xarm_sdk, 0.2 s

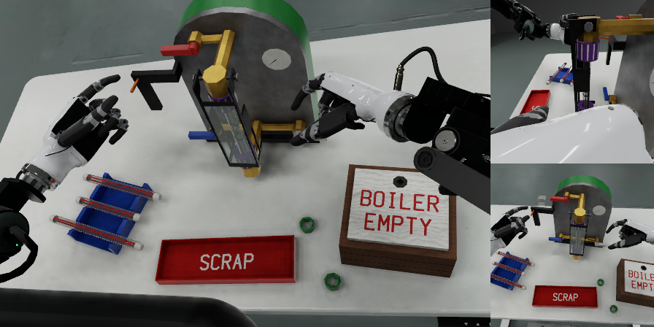R 420 -110 185, -9 96 -28, 100 8 -4, 53, tips -42 115 191, -42 184 204, -49 122 151, -69 128 142, -89 134 133. L 443 152 251, 44 -72 53, 90 34 -29, 61, tips 37 82 198, 40 174 210, 44 111 154, 66 116 149, 87 119 142. Camera 6 -209 714, 53 25 -81, 13 -97 -22
right.set_servo_cartesian([420.3, -109.7, 184.9, -171.9, -73.6, 86.8])
right.set_gripper_position(473)
right.move_thumb(-42.4, 114.8, 190.6)
right.move_index(-42.3, 183.7, 204.3)
right.move_middle(-49.2, 121.9, 151.4)
right.move_ring(-68.9, 127.9, 141.6)
right.move_little(-88.6, 134.4, 132.5)
left.set_servo_cartesian([443.1, 151.7, 251.2, -28.3, 52.8, -92.4])
left.set_gripper_position(500)
left.move_thumb(36.8, 82.2, 197.9)
left.move_index(39.8, 173.7, 209.7)
left.move_middle(43.6, 111.2, 154.5)
left.move_ring(65.5, 115.5, 148.5)
left.move_little(86.9, 118.6, 142.1)

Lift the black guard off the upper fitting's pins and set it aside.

right.set_servo_cartesian([422.1, -99.0, 183.9, -172.7, -75.1, 86.5])
right.set_gripper_position(446)
left.set_servo_cartesian([435.4, 144.0, 250.0, -27.7, 53.9, -91.9])
left.set_gripper_position(475)
